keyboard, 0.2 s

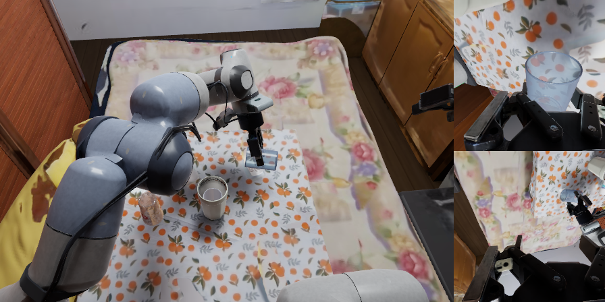R 424 500 496, -29 85 43, -96 -29 -7, 88. L 109 856 646, 27 82 -50, 14 48 87, 65. Camera 958, 0 78 62, 100 0 0

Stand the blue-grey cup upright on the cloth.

L> d2 s7 k4 q7 j3 x40
